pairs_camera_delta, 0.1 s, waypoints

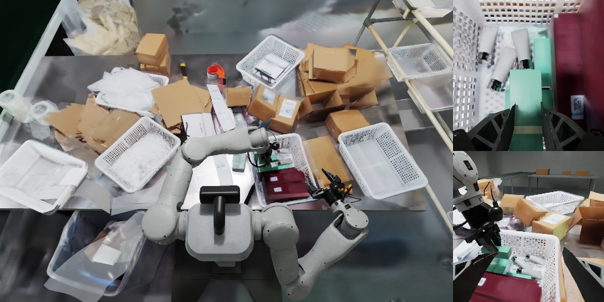R 397 102 1103, -33 -67 67, 94 -31 15, 82. L 230 41 1332, 36 38 85, 15 88 -46, 25. Camera 1326, -2 -46 -89

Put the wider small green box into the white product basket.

L: position x=+4 y=+18 z=+34 rotation rx=+0.0 ry=-0.1 rz=+0.1 grip=-6
